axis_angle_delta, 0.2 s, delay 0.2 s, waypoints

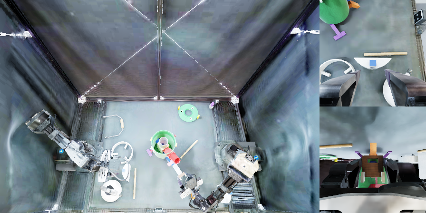R -129 -135 75, 73 47 -49, -54 84 0, 41. L -106 225 212, -3 -52 -86, -100 3 2, 38. Camera -248 10 1228, 45 -1 -89, 0 -100 1

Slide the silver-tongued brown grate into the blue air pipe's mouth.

right position: 3.4 2.2 0.1; rotation: 0.67 0.70 -0.27 0.4; gripper: 0.0
left position: -0.3 0.0 -0.9; rotation: 0.87 -0.49 -0.10 1.7; gripper: 3.9
